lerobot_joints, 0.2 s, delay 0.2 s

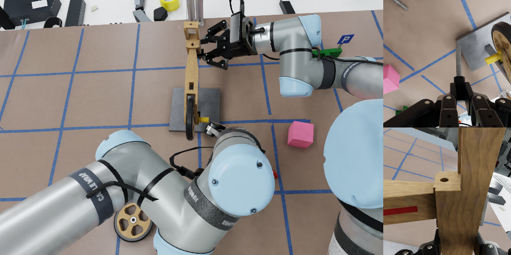R joints 89 -53 94 -158 -26 -85, 704 -13 199, 22 89 -39, 93 -7 36, 38. L joints -134 -97 -111 -33 110 -188, 406 -85 243, 53 -7 -84, 46 86 23, 14. Camera 179 -17 801, 41 4 -91, -2 -100 -6
{"right_j1.pos": 88.9, "right_j2.pos": -52.9, "right_j3.pos": 93.9, "right_j4.pos": -157.5, "right_j5.pos": -26.1, "right_j6.pos": -84.7, "right_grip.pos": 44, "left_j1.pos": -134.2, "left_j2.pos": -97.4, "left_j3.pos": -111.2, "left_j4.pos": -33.1, "left_j5.pos": 109.6, "left_j6.pos": -187.7, "left_grip.pos": 16}

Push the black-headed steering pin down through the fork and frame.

{"right_j1.pos": 88.9, "right_j2.pos": -52.9, "right_j3.pos": 93.9, "right_j4.pos": -157.5, "right_j5.pos": -26.1, "right_j6.pos": -84.7, "right_grip.pos": 0, "left_j1.pos": -134.2, "left_j2.pos": -96.5, "left_j3.pos": -111.5, "left_j4.pos": -30.8, "left_j5.pos": 109.9, "left_j6.pos": -188.2, "left_grip.pos": 0}
